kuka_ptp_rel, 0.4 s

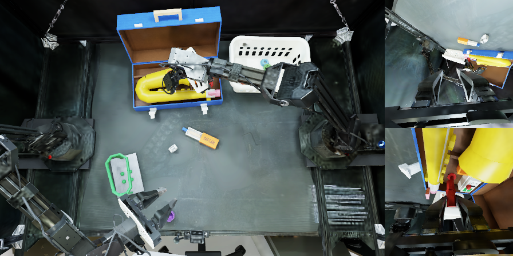R joints -21 45 -37 -17 104 -40, 222 -52 90, 15 -45 -88, 94 33 -1, 21. L joints -51 10 16 65 76 40, -176 73 209, 52 -71 -46, 59 70 -41, 36. Camera -136 -5 860, 22 2 -98, -1 -100 -2

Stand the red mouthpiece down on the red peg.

R: PTP_REL {A1 0.06, A2 0.08, A3 -0.18, A4 0.00, A5 0.15, A6 0.04}
R: GRIP(0.0)
L: GRIP(36.5)
